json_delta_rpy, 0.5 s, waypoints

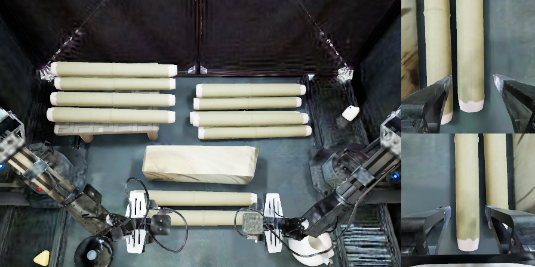R -147 -148 71, 23 49 -84, 97 -3 25, 48. L -146 130 76, 21 -44 -88, -97 0 -23, 55. Camera -303 17 959, 44 -2 -90, -1 -100 2

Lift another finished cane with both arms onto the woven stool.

{"right": {"position": {"x": 8.6, "y": -0.8, "z": -38.9}, "rotation": {"roll": -0.1, "pitch": 0.2, "yaw": 0.1}, "grip": 0.72}, "left": {"position": {"x": 8.9, "y": 1.1, "z": -40.3}, "rotation": {"roll": 0.2, "pitch": -0.1, "yaw": 0.1}, "grip": 0.83}}
